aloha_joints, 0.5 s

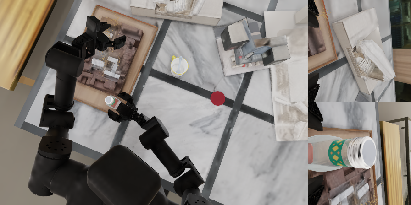R joints -11 -9 58 -107 4 39 27, 263 251 106, 13 86 -50, 99 -15 0, 82. L joints -20 29 7 -113 20 70 -23, 596 320 263, 80 -26 -54, -29 -96 3, 82. Camera 239 -10 1115, 11 5 -99, 37 -93 0
[-0.349, 0.510, 0.125, -1.971, 0.351, 1.223, -0.400, 1.00, -0.183, -0.152, 1.013, -1.865, 0.076, 0.678, 0.474, 1.00]

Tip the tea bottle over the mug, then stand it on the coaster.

[-0.349, 0.510, 0.125, -1.971, 0.351, 1.223, -0.400, 1.00, -0.204, -0.156, 1.030, -1.859, 0.045, 0.677, 0.449, 1.00]
